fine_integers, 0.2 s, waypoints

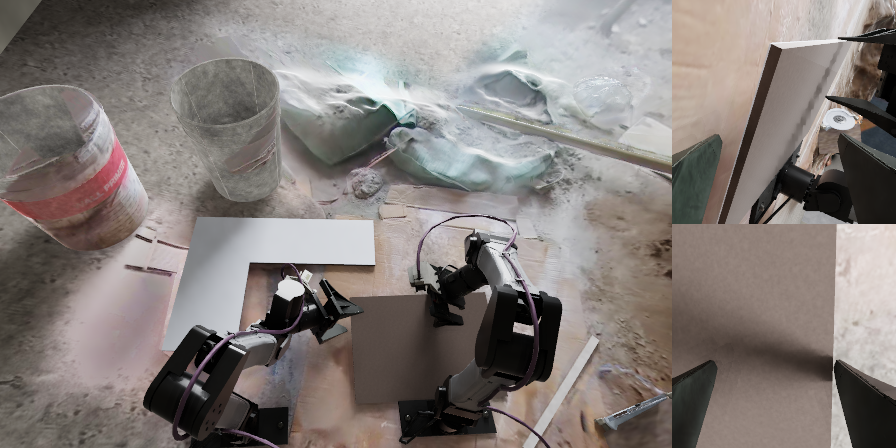R 239 -233 57, -6 57 -82, 99 -4 -10, 87. L 220 -23 57, 38 -80 -46, 21 -41 89, 86. Camera -98 35 950, 55 -4 -83, -5 -100 1
23861,-23330,5749,-19044,-17837,-4998,8700,21969,-2260,5701,20072,4641,2707,8650

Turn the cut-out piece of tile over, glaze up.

20868,-23021,6102,-19300,-16931,-3986,8700,22724,-4630,5474,19642,4516,2691,8700
